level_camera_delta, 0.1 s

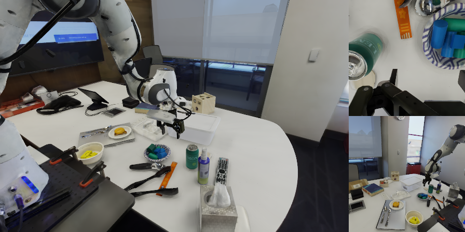R -30 496 732, 3 100 2, -87 1 50, 86. Camera 649, -1 46 89, 100 2 0

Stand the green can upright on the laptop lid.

R542508485500495501501
